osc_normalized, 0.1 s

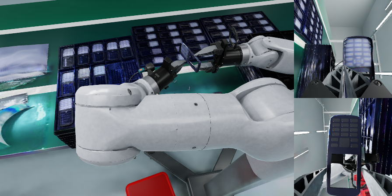R 321 194 274, -2 100 0, -1 0 -100, 51. L 341 224 249, 51 -86 -1, 0 -1 100, 1. Camera -125 440 762, 55 -9 -83, -17 -99 -1

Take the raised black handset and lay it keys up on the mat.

[0.000, 0.000, 0.000, 0.000, 0.000, 0.000, 0.12, 0.000, 0.000, 0.000, -0.010, 0.001, 0.000, 0.67]
